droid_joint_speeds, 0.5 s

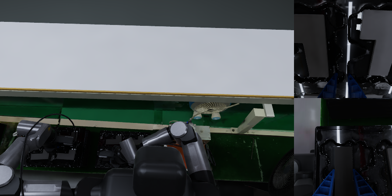R joints -88 -10 96 -98 125 -45 122, 190 211 117, 0 47 -88, 100 0 0, 31. L joints -89 116 -108 -108 -76 -60 -7, 232 496 222, -1 0 -100, -100 -3 1, 17. Camera 8 10 1363, 42 1 -91, 5 -100 1

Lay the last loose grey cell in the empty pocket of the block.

[0.00, 0.00, 0.00, 0.00, 0.01, 0.00, 0.00, 0.54, 0.00, 0.00, 0.00, 0.00, 0.00, 0.00, 0.00, 1.00]
